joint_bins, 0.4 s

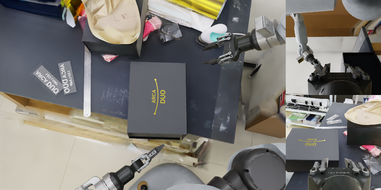R joints -151 28 113 106 47 -18 -67, 319 -450 230, 50 54 -68, 73 -68 0, 47. L joints 18 -37 75 -120 53 -10 -22, 191 -136 167, -9 -100 -2, 1 2 -100, 35. Camera 150 -17 1091, 23 -20 -95, -66 -75 0

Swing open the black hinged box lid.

128 128 128 128 128 128 128 116 137 115 130 135 133 141 128 91
